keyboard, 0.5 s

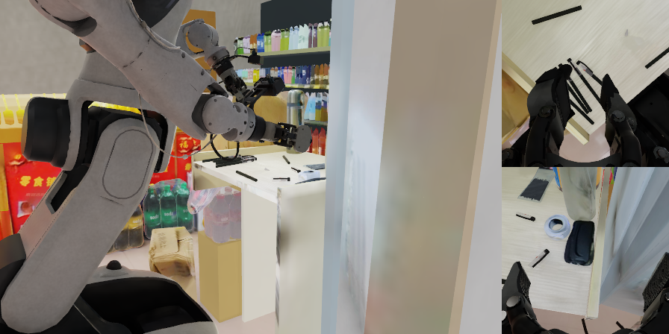R 96 132 921, 74 28 61, 64 -3 -76, 121. L -17 64 1282, 54 83 -11, -19 0 -98, 27. Camera 265, 0 21 98, 100 0 0

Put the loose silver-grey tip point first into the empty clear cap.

L> d37 f111 s69 i3 e12 j8 x1
